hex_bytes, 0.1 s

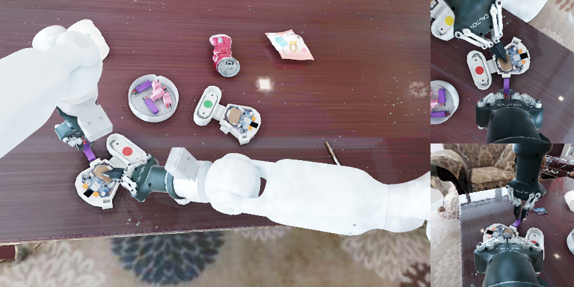R -72 834 314, -78 58 23, 29 1 96, 0. L -121 841 375, 0 100 0, -81 0 -59, 13. Camera 866, 17 89 43, 98 -19 0

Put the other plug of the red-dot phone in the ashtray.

800800800800800800FFF7D78067C8800800800FFF
